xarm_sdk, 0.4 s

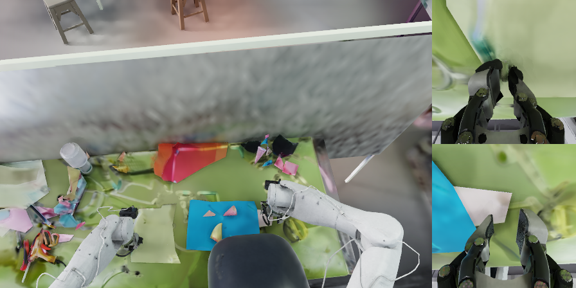R 408 -203 31, 0 0 -100, -20 -98 0, 32. L 359 377 17, 0 0 -100, -9 -100 0, 8. Camera 76 40 1271, 50 -3 -87, -10 -99 -2
right.set_servo_cartesian([407.6, -203.5, 31.0, -180.0, -0.1, -11.4])
right.set_gripper_position(223)
left.set_servo_cartesian([359.0, 376.9, 17.1, 179.9, 0.1, -5.0])
left.set_gripper_position(55)

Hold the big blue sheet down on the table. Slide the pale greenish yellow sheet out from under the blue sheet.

right.set_servo_cartesian([405.4, -200.0, 24.3, -179.9, 0.0, -16.7])
right.set_gripper_position(224)
left.set_servo_cartesian([359.3, 376.8, 18.5, 179.8, 0.0, -5.0])
left.set_gripper_position(226)
